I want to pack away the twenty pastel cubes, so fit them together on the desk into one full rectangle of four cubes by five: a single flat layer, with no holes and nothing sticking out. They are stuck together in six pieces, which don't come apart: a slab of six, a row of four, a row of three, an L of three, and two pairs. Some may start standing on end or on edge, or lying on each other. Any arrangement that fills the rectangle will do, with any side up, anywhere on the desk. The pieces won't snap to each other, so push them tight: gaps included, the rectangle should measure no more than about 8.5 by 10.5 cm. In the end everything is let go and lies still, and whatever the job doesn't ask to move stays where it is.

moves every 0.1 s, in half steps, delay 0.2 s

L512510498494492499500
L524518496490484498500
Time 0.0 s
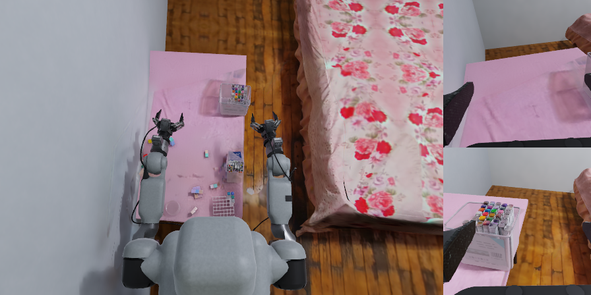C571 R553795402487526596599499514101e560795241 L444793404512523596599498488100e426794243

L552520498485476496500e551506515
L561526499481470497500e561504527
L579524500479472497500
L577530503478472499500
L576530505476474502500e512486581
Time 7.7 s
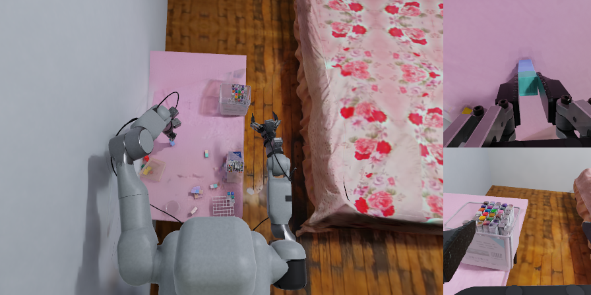C571 R553795402487526596599499514101e560795241 L437845385500600504575503434017e425703322

L498500498500500500492
L498484498
L498468498
L508464499507494495490
L519470493512488488490
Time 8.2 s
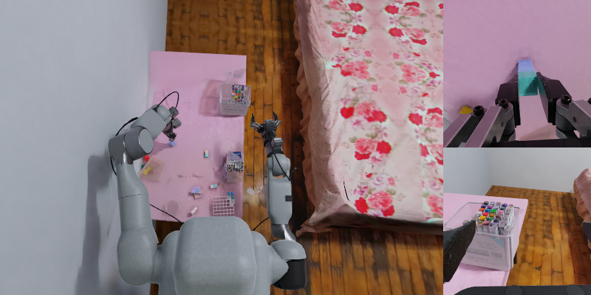C571 R553795402487526596599499514101e560795241 L438843384500600504575503434017e424701322

L544478471512486484490
L563480462514486486490
L569484460512488486490
L571488457510488488490
L569492460511488490490
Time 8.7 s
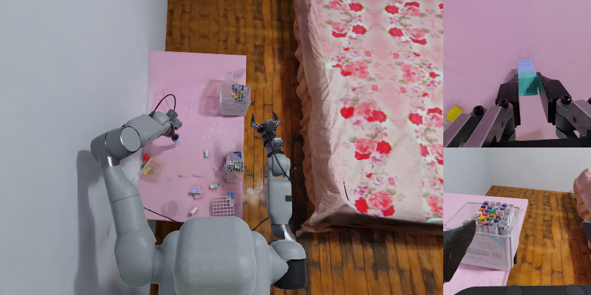C571 R553795402487526596599499514101e560795241 L445837382507598517582503443017e417691319

L576494456508492489490
L546496471503496493490
L545498473505494495490
L555496474511490492490
L574500455509492491490
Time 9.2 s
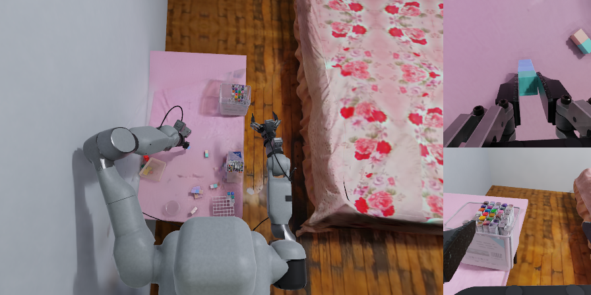C571 R553795402487526596599499514101e560795241 L459835374512596526587502451017e414688317

L546502469503496495490
L548504469505496495490e494516501
L556502471511490492490e494524503
L574508453509492491490
L546506467503496495490
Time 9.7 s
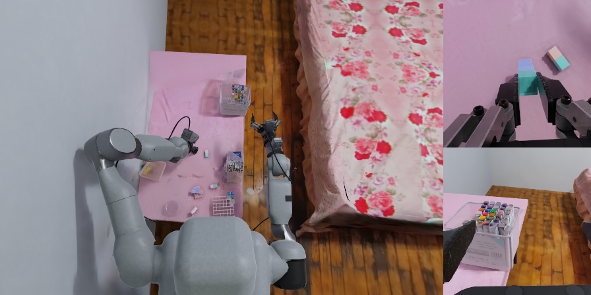C571 R553795402487526596599499514101e560795241 L471834369514592536591503458017e414689317

L546508471505494495490
L547510477511490494490e505540507
L557514461507494493490e505546509
L544512469505494493490
L532506483505496495490
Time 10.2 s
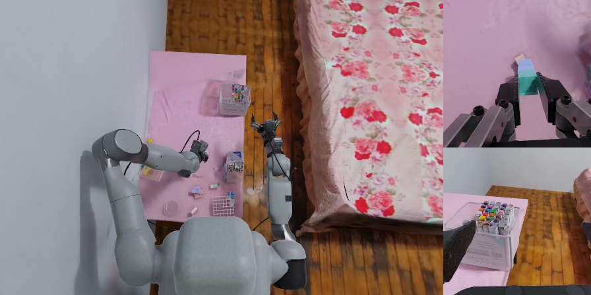C571 R553795402487526596599499514101e560795241 L483836362515588545594502465017e416696319

L524510484507496495490
L519512489508494497490
L518516483506494497490e496542501
L519510489506494497490e490542499
L514512488505494495490
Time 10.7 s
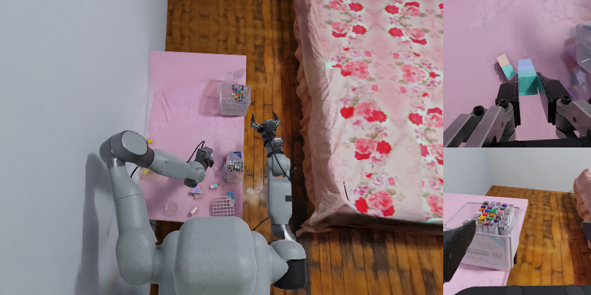C571 R553795402487526596599499514101e560795241 L489838359515584552595501470017e419703321

L515510492505496495490
L513512490506496497490
L511508492
L507506493e492520497
Le487514496
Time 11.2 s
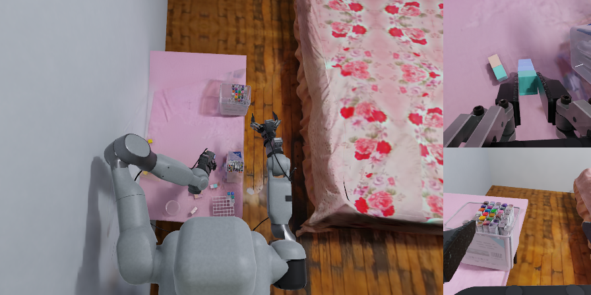C571 R553795402487526596599499514101e560795241 L492840357515581557597500475017e419711321

hold
hold
hold
hold
L501512504500498500508
L501524506
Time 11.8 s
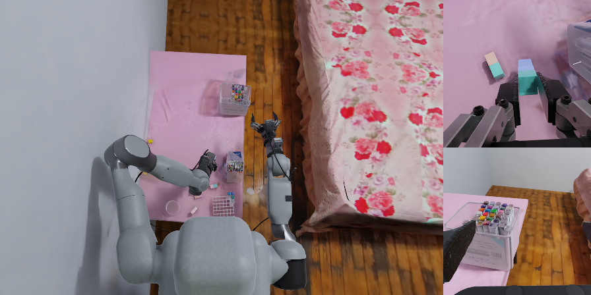C571 R553795402487526596599499514101e560795241 L492841356515581557597500475017e418713321

L496530488
L492526471e487534492
L488530461e482538490
L486534458
L490524473
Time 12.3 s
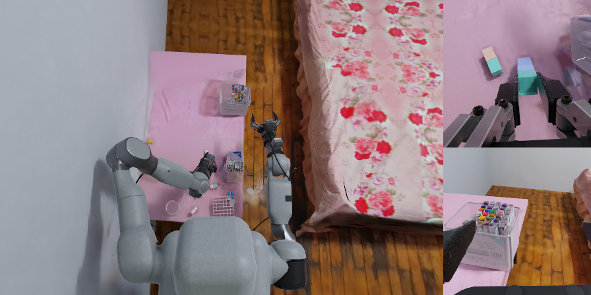C571 R553795402487526596599499514101e560795241 L492845355515580558597500475018e418718320

L491524479
L493524481
L491526479e486532490
L494516489e482526488
L495516491
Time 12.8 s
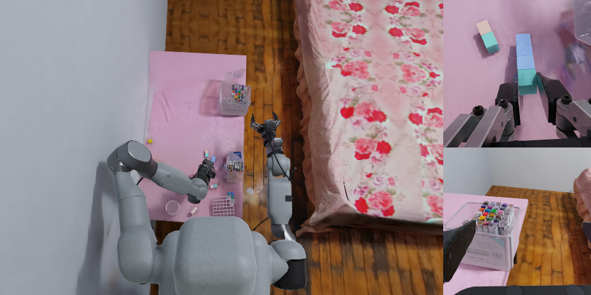C571 R553795402487526596599499514101e560795241 L490851349515580558597499475018e417724319

L497514494
L497516492
L497516492
L497518490e491522491
L497516492e488522490
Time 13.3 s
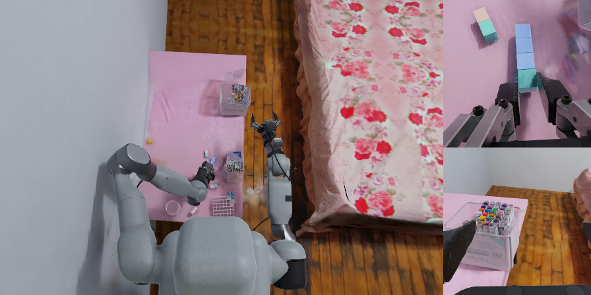C571 R553795402487526596599499514101e560795241 L489854347515580558597499476018e415728317

L497510492
L497504496
L497504496
L497504496
L497504496
L497504496
L497504496
L497504496
L497504496
L497504496
L497504496
L497504496
L497504496
L497504496500500500514
L497504496500500500509
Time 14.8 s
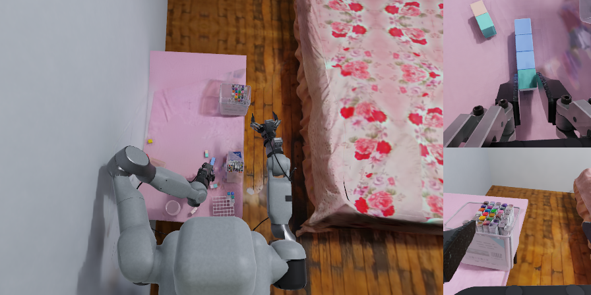C571 R553795402487526596599499514101e560795241 L489856347515580558597499476018e414731316

L498500498500500500505
L501496504
L503496504
L502496502
L502480502
L502464502
L502470502496510503535
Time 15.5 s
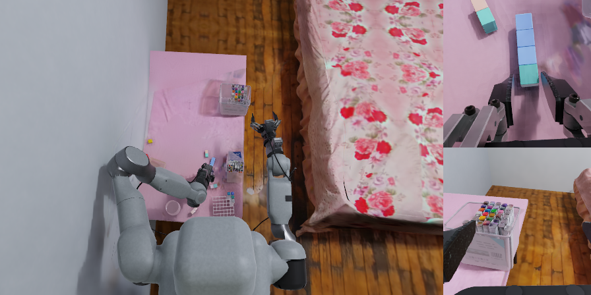C571 R553795402487526596599499514101e560795241 L489856346515581557597500476027e413730316

L500482500490520503535
L495488509489526510525
L490488518490530514508
L494488525492532517500
L491488532495530519500
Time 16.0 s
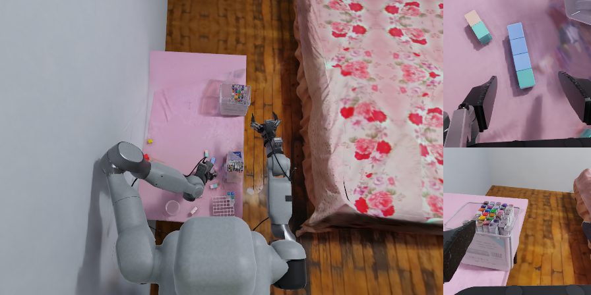C571 R553795402487526596599499514101e560795241 L490851346520585549592502460060e411721317

L493490535495530519500
L490490542495532521500
L491492546495532519500
L491492548496532517500e517478506
L487496548494532515500e510486502
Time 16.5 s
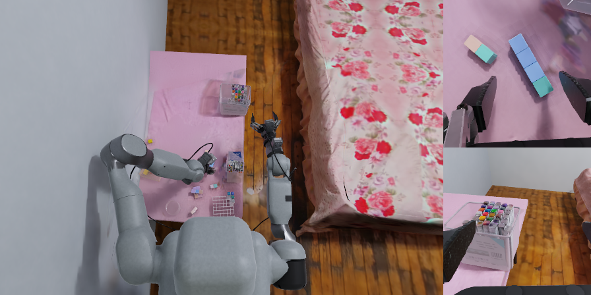C571 R553795402487526596599499514101e560795241 L489850351518592536575512434061e417709320

L491496546490530514500
L491496550490530512500
L491498546490528512500
L487500534493516509500
L492498529493516507500e515506504
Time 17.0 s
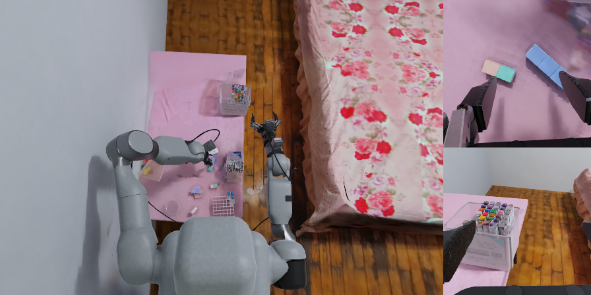C571 R553795402487526596599499514101e560795241 L487850359516596522550511414061e424704322

L491502522489520508500e519510503
L498502527491516507500
L497504523493520509500
L495506519492524511500
L494504517493520509500
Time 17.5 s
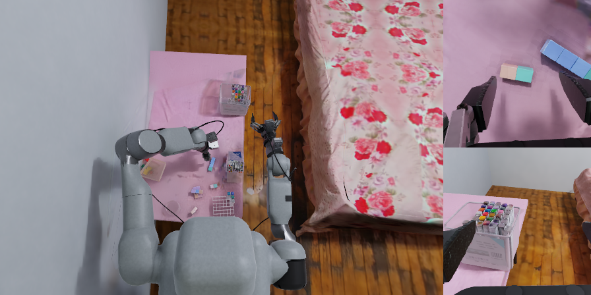C571 R553795402487526596599499514101e560795241 L486850364512599511533506406061e431705323

L495504519496522511500e527520502
L494508513496530517500e531524502
L505506507497518508500
L508502503
L499500504
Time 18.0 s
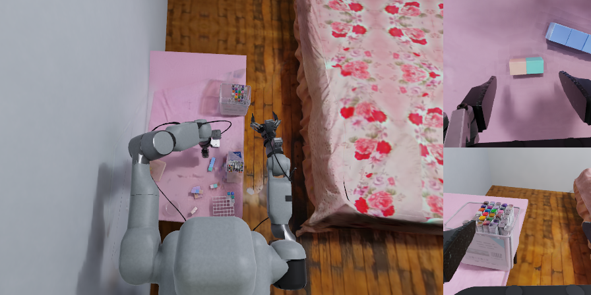C571 R553795402487526596599499514101e560795241 L484851366502600503511503401061e439708324

L498502500
hold
L498514498
L496524499
L495528497
L498522498e486528498
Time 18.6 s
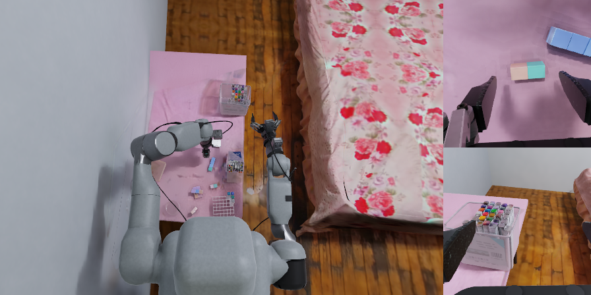C571 R553795402487526596599499514101e560795241 L484853367502600503510503401061e440710324

L500514500e482524499
L506512497
L506512499
L502514500
L504516497
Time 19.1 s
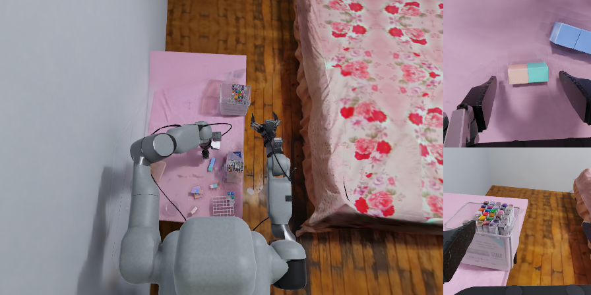C571 R553795402487526596599499514101e560795241 L484858366502600503510503401061e438715324

L502510498e488518498
L502504500e488514498
L506500499
L504500499
hold
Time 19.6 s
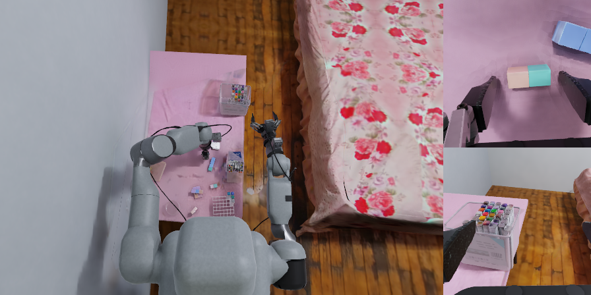C571 R553795402487526596599499514101e560795241 L484860366502600503510503400061e437719323

hold
L502498500500500500470
L500500500500500500470
L500500500500500500479
L500500500500500500493
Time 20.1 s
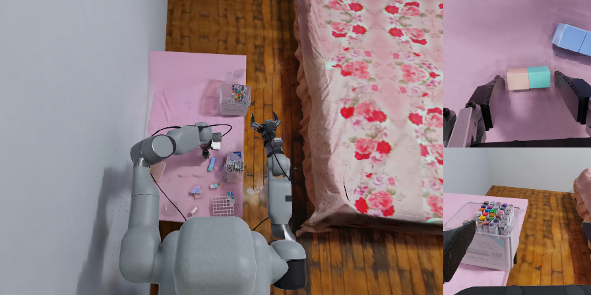C571 R553795402487526596599499514101e560795241 L484860366502600503510503401046e437718323

L500500500500500500493
L500500500500500500493
L500484500
L500468500
L503462495502510500490
L506468487500520500490
L504480475500524500490
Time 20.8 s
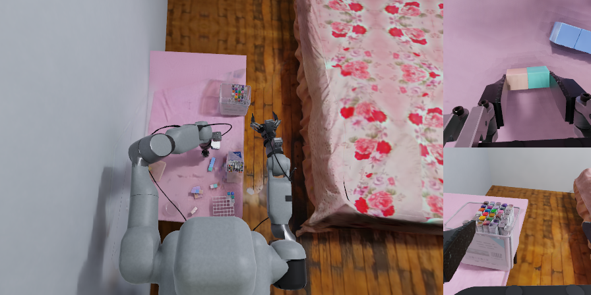C571 R553795402487526596599499514101e560795241 L484856366502600503508503400039e436716323

L502488475500522500490e484486498
L502494473500518500490e482496499
L507496479500512498490
L508496485500510500490
L502498490500512500490
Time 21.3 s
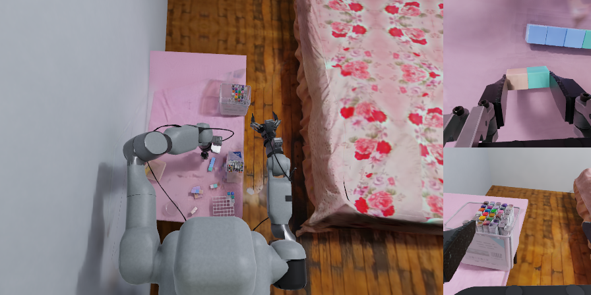C571 R553795402487526596599499514101e560795241 L484852361503600503491503400039e434711324

L502502488500516500490e490506499
L502504484498518500490e488510498
L507506481498516498490
L504504487500510500490
L501502494
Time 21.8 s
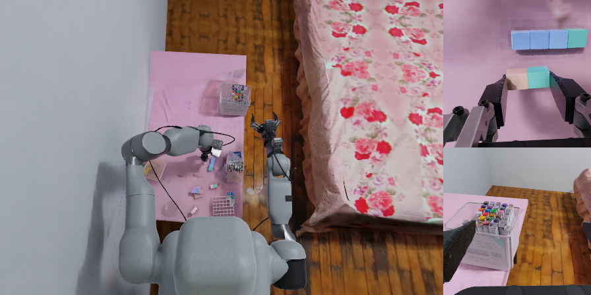C571 R553795402487526596599499514101e560795241 L485852358503600503478503403039e432711323

hold
hold
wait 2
L504510499
L510518501500498500490
L508516499
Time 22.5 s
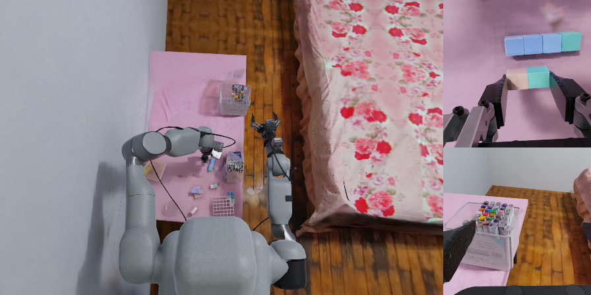C571 R553795402487526596599499514101e560795241 L485853357503600503475503403039e433711323

L504514499e488528498
L504516499e483530496
L505518495
L504516497
L502514500
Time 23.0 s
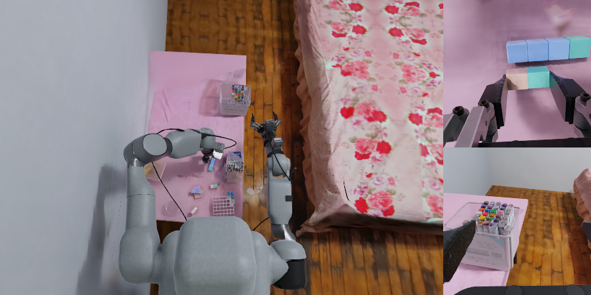C571 R553795402487526596599499514101e560795241 L486857357503600503475503403039e432716323

L506512497
L510508497e492520497
L508504497e489518496
L507502495
hold
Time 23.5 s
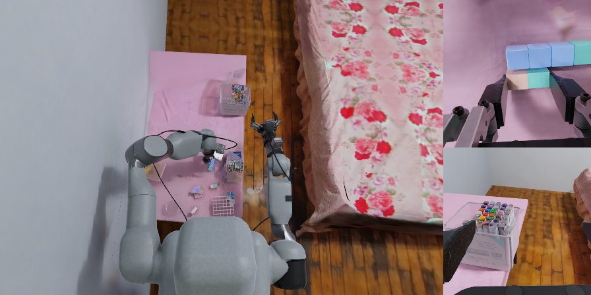C571 R553795402487526596599499514101e560795241 L487859357502600503475503403039e432720323

hold
hold
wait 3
L498500500500500500514
L498500500500500500510
L500500500500500500507
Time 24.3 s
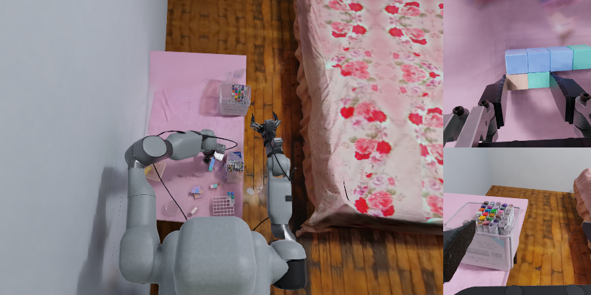C571 R553795402487526596599499514101e560795241 L488860356503600502476503403040e432721323

hold
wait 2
L500474500
L500450500
L497436482500510498492
L494438458500520498492
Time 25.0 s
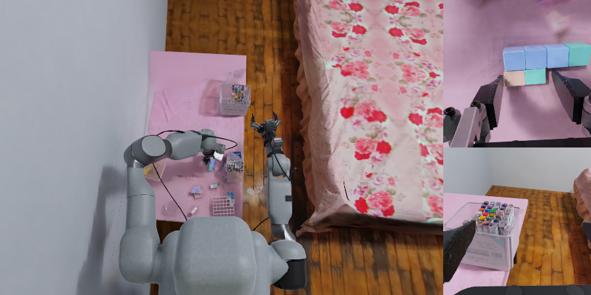C571 R553795402487526596599499514101e560795241 L487857356503600502476503403048e430718323

L487456437500520500494
L483472428500516500500
L480480422498514500500
L486486447498508500500
L488488447500508500500
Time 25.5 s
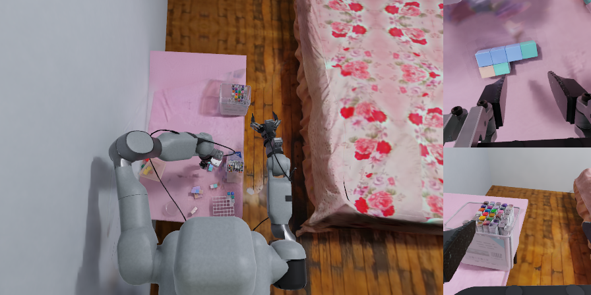C571 R553795402487526596599499514101e560795241 L484846344504600502463504407040e423707322

L483488438500510500500
L480490422498512500500
L486492447500508500500
L486494445498506500500
L483494438500508500500e500472498
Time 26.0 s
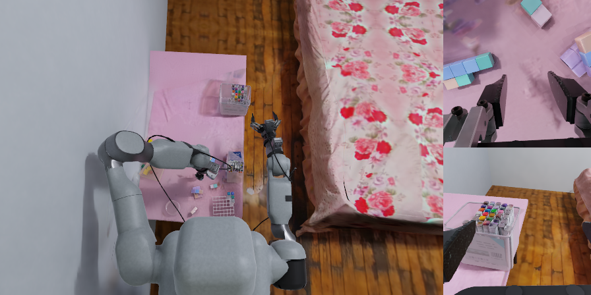C571 R553795402487526596599499514101e560795241 L480843330504600502456503410040e417702320

L481496424500510500500e504468497
L484496444498508502500
L483498442498508502500
L483498438500508500500
L478498420498510500500e506480499
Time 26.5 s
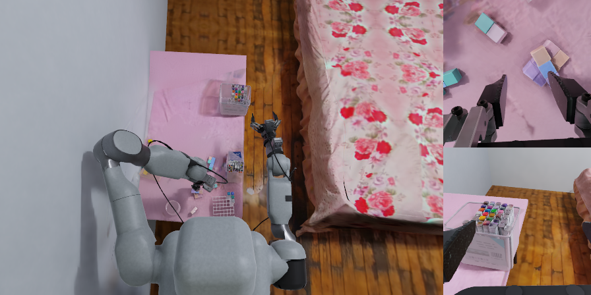C571 R553795402487526596599499514101e560795241 L477842316504600502451503413040e416698319

L484498444498508500500e519476503
L484500444498510500500
L481502438500510500500
L479502426498510500500
L485502440498508500500e523492507
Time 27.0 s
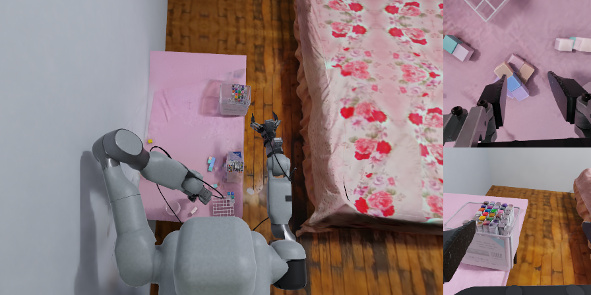C571 R553795402487526596599499514101e560795241 L473842302504600502444504417040e417695319

L487506453498508500500e536490509
L487508464498512502500
L487508468498510502500
L492506473500508500500
L493506477500506500500
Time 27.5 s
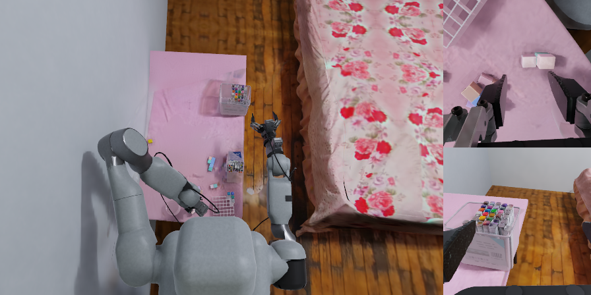C571 R553795402487526596599499514101e560795241 L469843290504600501437503422040e421695320

L495504479500506500500e519500505
L495504481e521498505
L493504481498506500500
L493504483
L494502487500504502500
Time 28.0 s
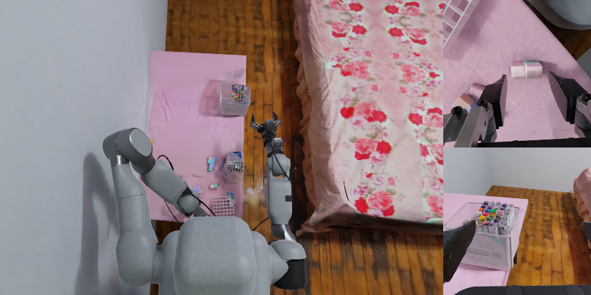C571 R553795402487526596599499514101e560795241 L468844285504600501434504425040e424696321

L497502490
L499500494
hold
hold
hold
